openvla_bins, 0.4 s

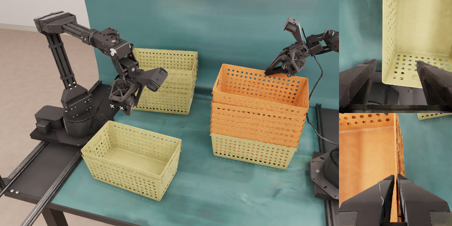R 325 -138 1029, -75 38 54, 33 -50 80, 2. L -115 -17 959, 6 73 68, -35 65 -67, 41. Camera 807, -4 -80 -60

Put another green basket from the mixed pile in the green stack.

128 127 128 128 127 128 0 117 156 106 127 132 130 151
